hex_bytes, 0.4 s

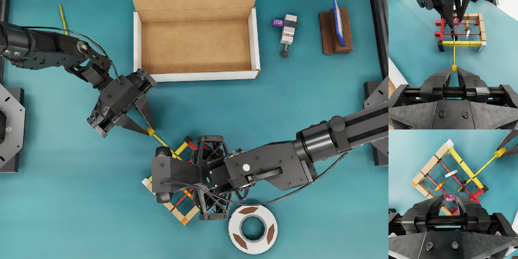R 10 721 49, -27 96 -1, -3 0 100, 31. L -102 727 160, 56 65 -51, -68 1 -73, 11. Camera 766, 0 98 21, 100 0 0

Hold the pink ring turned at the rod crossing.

8008008008058007F7FFF85A803869800800800FFF
